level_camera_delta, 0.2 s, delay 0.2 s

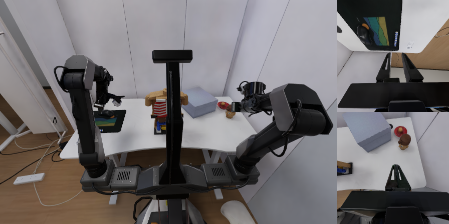R 373 452 625, 6 64 76, 100 1 -9, 0. L -391 497 667, -31 95 8, 1 8 -100, 28. Camera 673, 0 61 80, 100 0 0

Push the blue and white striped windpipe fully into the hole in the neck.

R500500500500500500500 L460582502489503511499
